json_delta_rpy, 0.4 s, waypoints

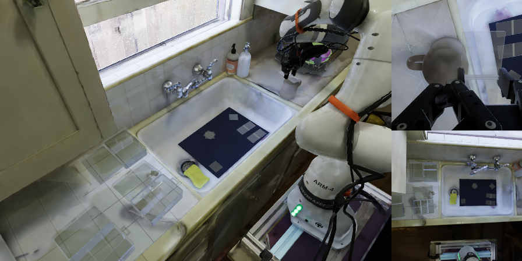R 424 -488 155, -1 1 -100, 22 98 1, 46. Camera -49 565 868, 51 -46 -73, -67 -74 0

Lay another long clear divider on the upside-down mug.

{"arm": {"position": {"x": 8.0, "y": -23.8, "z": -19.8}, "rotation": {"roll": -0.2, "pitch": -0.6, "yaw": -0.2}, "grip": 0.07}}
